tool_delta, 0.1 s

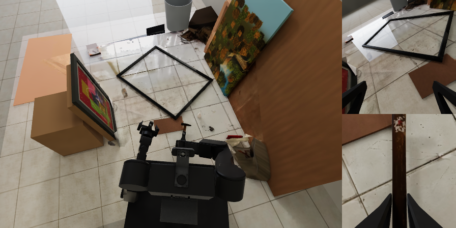R 85 1404 531, 7 89 45, 99 1 -17, 22. L -163 1195 604, 5 37 93, 93 31 -18, 99. Camera 1485, 0 87 50, 100 1 0

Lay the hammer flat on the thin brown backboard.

R506506500499501500478
